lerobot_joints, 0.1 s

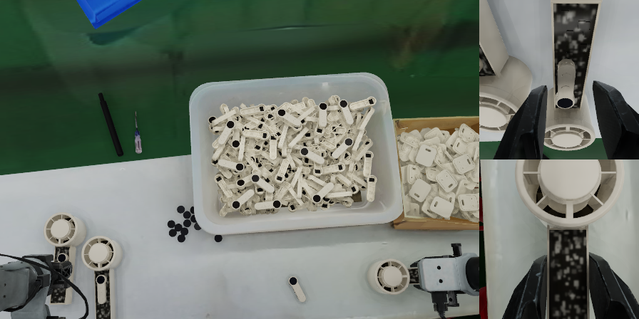R joints -23 -80 79 49 43 -61 56, 136 -317 26, 3 52 -85, 100 -6 0, 27. L joints -28 93 -33 -5 75 -66 -14, 206 289 54, 16 -3 -99, 9 100 -1, 32. Camera 149 -11 867, 26 -2 -97, -10 -100 0
{"right_j1.pos": -22.6, "right_j2.pos": -79.8, "right_j3.pos": 79.3, "right_j4.pos": 48.9, "right_j5.pos": 42.9, "right_j6.pos": -61.2, "right_j7.pos": 55.6, "right_grip.pos": 33, "left_j1.pos": -27.8, "left_j2.pos": 93.1, "left_j3.pos": -32.9, "left_j4.pos": -5.4, "left_j5.pos": 75.1, "left_j6.pos": -66.0, "left_j7.pos": -14.2, "left_grip.pos": 39}

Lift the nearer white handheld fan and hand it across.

{"right_j1.pos": -24.2, "right_j2.pos": -84.9, "right_j3.pos": 79.6, "right_j4.pos": 40.4, "right_j5.pos": 41.5, "right_j6.pos": -57.4, "right_j7.pos": 53.9, "right_grip.pos": 15, "left_j1.pos": -28.6, "left_j2.pos": 96.0, "left_j3.pos": -32.1, "left_j4.pos": -6.1, "left_j5.pos": 72.7, "left_j6.pos": -68.2, "left_j7.pos": -14.1, "left_grip.pos": 45}
